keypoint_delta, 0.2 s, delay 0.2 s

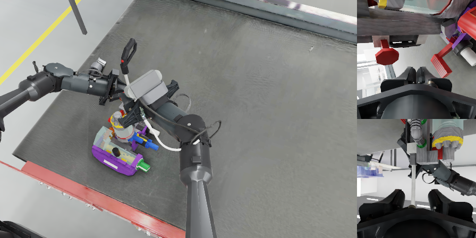R -110 516 373, -63 32 71, -74 1 -67, 39. L -151 659 469, 88 46 8, -46 89 -4, 0. Camera 760, 0 87 49, 100 0 0

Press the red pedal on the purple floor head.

R496512512506504502499502497 L500500500499500500499500500
